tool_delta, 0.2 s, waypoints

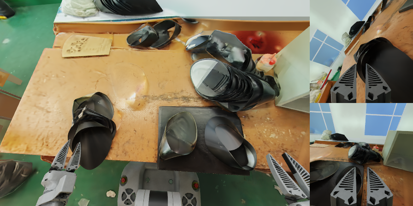R 387 471 -19, -3 43 90, 100 -3 5, 42. L -390 577 33, -13 38 92, 63 75 -22, 33. Camera 668, -4 93 37, 100 4 0

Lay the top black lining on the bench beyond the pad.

R500500500500500500502 L490500501500500500499
